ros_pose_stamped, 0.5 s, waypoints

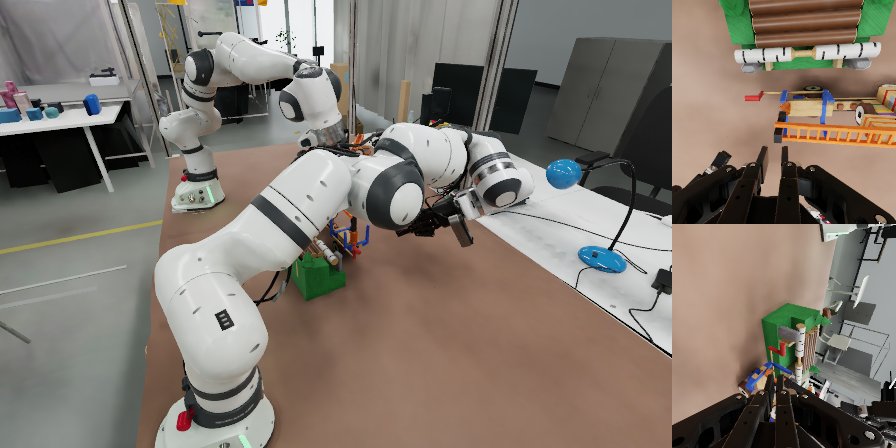R 522 -244 179, -77 40 -50, -56 -7 82, 7. L 409 -125 265, 29 -5 -96, -10 99 -8, 19. Camera 53 -936 716, 30 79 -53, 93 -36 0
right_pose: {position: {x: 0.5223, y: -0.2437, z: 0.1788}, orientation: {x: 0.562, y: -0.657, z: -0.466, w: 0.188}}
right_gripper: {position: 0.0070}
left_pose: {position: {x: 0.4093, y: -0.1245, z: 0.2647}, orientation: {x: -0.055, y: 0.987, z: -0.032, w: 0.146}}
left_gripper: {position: 0.0190}

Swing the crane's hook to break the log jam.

right_pose: {position: {x: 0.5223, y: -0.2437, z: 0.1785}, orientation: {x: 0.562, y: -0.657, z: -0.466, w: 0.188}}
right_gripper: {position: 0.0066}
left_pose: {position: {x: 0.4063, y: -0.1239, z: 0.2667}, orientation: {x: -0.057, y: 0.988, z: -0.030, w: 0.139}}
left_gripper: {position: 0.0189}
